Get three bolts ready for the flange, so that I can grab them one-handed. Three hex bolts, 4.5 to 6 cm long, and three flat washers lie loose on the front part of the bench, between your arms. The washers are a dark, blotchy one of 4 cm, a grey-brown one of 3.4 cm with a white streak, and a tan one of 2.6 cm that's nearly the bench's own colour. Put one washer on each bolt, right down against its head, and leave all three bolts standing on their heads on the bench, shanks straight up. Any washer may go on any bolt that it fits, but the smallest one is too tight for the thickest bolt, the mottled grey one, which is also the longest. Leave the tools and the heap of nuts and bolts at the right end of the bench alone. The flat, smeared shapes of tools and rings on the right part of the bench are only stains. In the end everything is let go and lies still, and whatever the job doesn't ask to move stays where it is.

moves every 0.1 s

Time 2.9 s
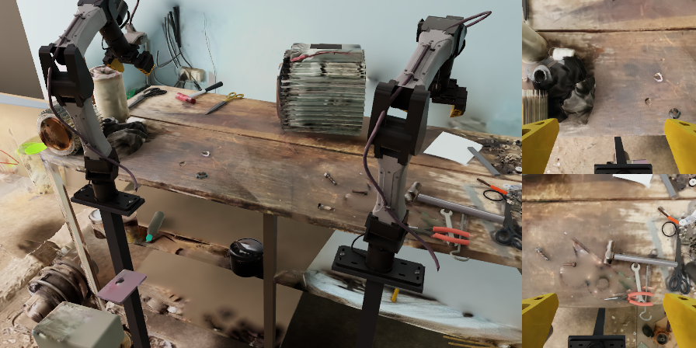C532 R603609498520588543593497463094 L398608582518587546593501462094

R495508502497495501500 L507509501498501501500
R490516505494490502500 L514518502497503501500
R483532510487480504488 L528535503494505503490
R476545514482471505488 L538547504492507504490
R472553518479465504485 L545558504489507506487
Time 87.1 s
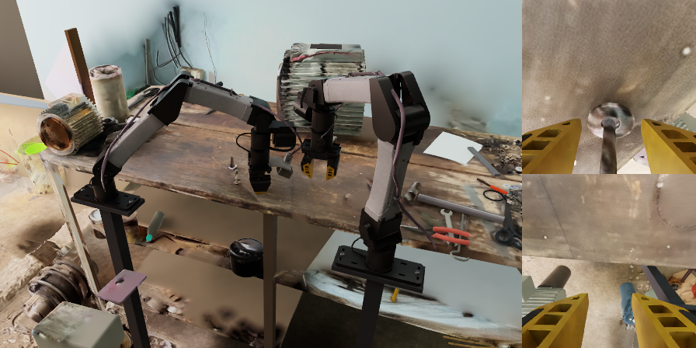C532 R537655496501600500596499472038 L497682522497600502509502400053

L503500501
L503498501
L503498501
L503498501
L502498500
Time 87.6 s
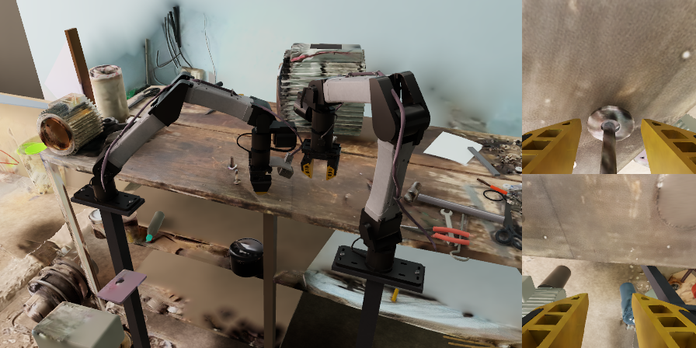C532 R537655496501600500596499472038 L498682522497600502509502400053

L500499500
hold
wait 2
L499489500
L500479500
L503481500
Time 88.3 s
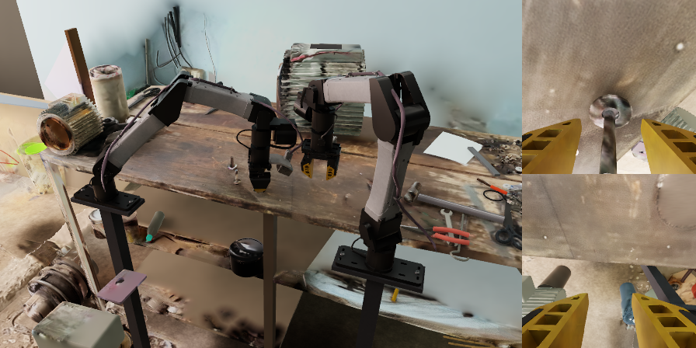C532 R537655496501600500596499472038 L497678522496600502509502400053

L505489500500500497500
L501496500
L500496500
L500497500
L500497500
L500497500
L500497500
L499497500
L499497500
L499497500
L499497500
L499497500
L499497500
L500497500
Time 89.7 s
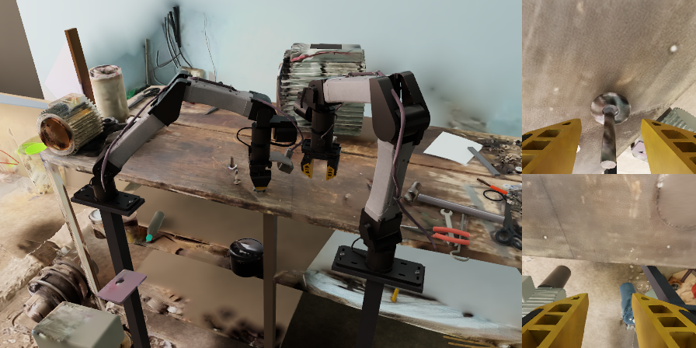C532 R537655496501600500596499472038 L497678522496600502509502400053

L501497500
L501498500
hold
hold
hold
hold
hold
L500500500
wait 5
R512498499 L499501500
R523497498499500499500 L498501499
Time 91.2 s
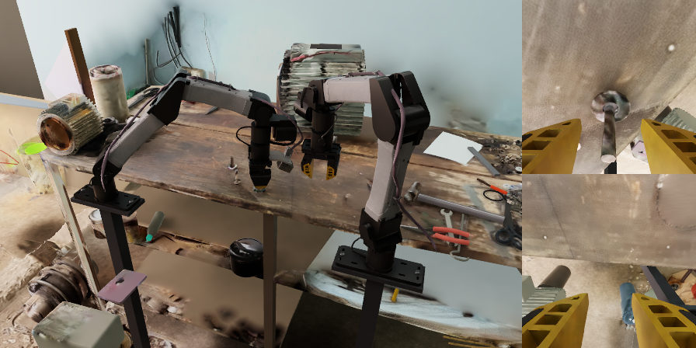C532 R538655496501600500596499472038 L497677522497600502509502400053

R543493495
R558489492
R563489490 L500488499
R558491491500495500500 L500477499
R544495491499493499500 L489457498
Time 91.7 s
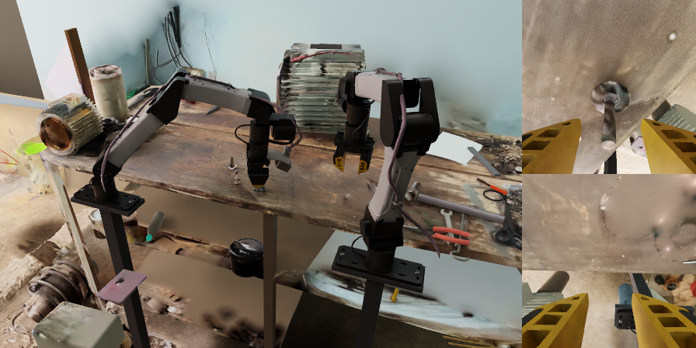C532 R560650496501600501594500467038 L495674522494600501509502400053

R532497491499493499500 L481442497500500496500
R518499492499494499500 L469442496500500494500
R509500493499495499500 L461453495500500495500
R504501493499497500500 L464474495
R504501493 L474489496500500501500
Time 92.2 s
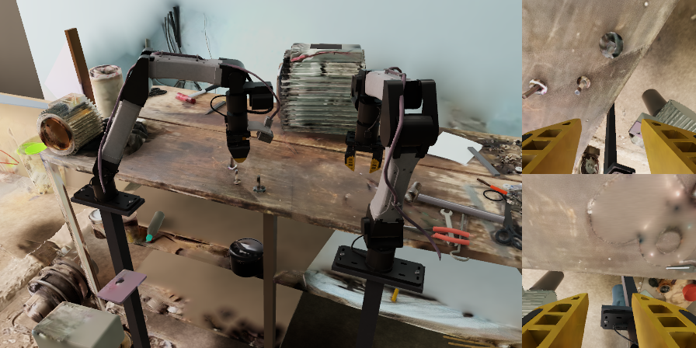C532 R565650496501600501596500472038 L482652521502600502510502400053

R504501493 L486500497
R503501493 L493504498
R502501494 L498504499
R501501496 L499504499
R501501498 L499503499
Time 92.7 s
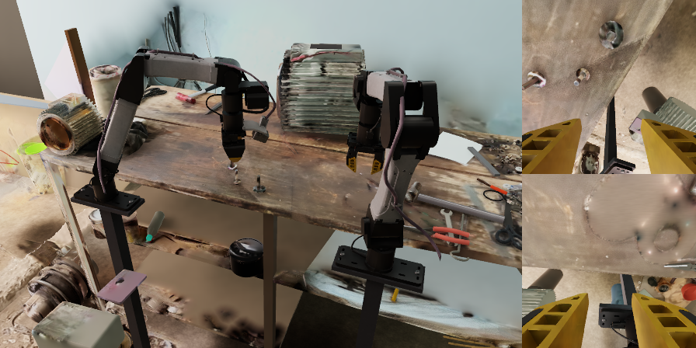C532 R566650494501600501596499472038 L480652521501600502510502400053

L499503499
L500503499
L500503499
L500502499
L500502499
L500502500
L500502500
L500502500
L500502500
L500502500
L500502500
L500502500
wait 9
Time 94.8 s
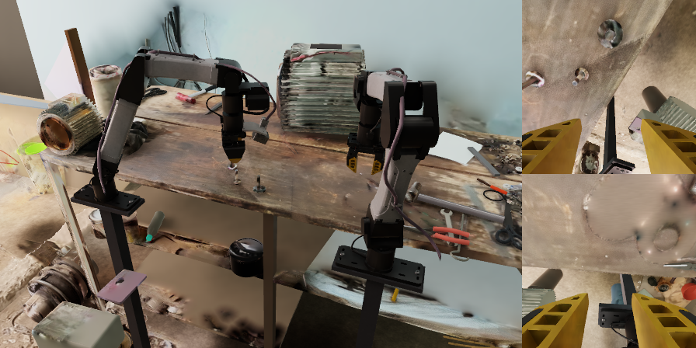C532 R566650494501600500596499472038 L480653520500600502510502400053

hold
hold
hold
hold
hold
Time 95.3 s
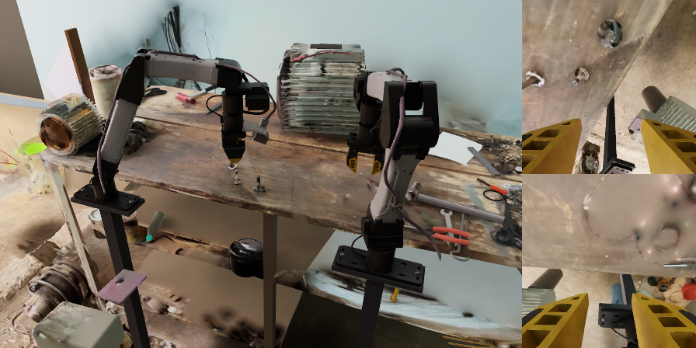C532 R566650494501600500596499472038 L480653520500600502510502400053

done
